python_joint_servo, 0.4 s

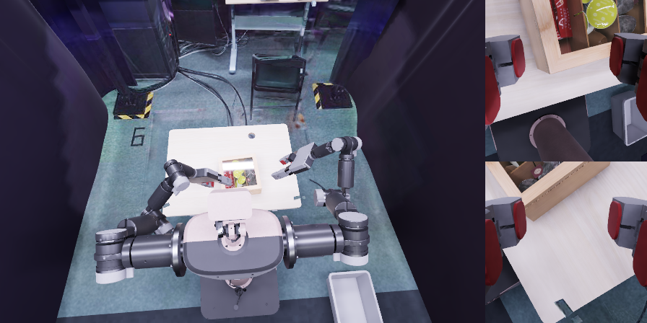R joints -55 84 -87 89 -146 111 -46, 454 -253 193, 19 46 -87, 83 -55 -11, 88. L joints -113 -106 140 -106 -16 105 -55, 405 64 154, 16 -42 -89, -16 -91 39, 90. Camera -159 -17 1466, 47 -3 -88, -7 -100 0
right.servo_j([-0.957, 1.466, -1.522, 1.551, -2.542, 1.931, -0.797])
right.gripper.move(0.088)
left.servo_j([-1.975, -1.844, 2.440, -1.844, -0.271, 1.839, -0.966])
left.gripper.move(0.090)

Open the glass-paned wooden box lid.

right.servo_j([-1.044, 1.753, -1.624, 1.528, -2.821, 1.890, -0.064])
right.gripper.move(0.091)
left.servo_j([-1.943, -1.843, 2.512, -1.777, -0.246, 1.739, -0.996])
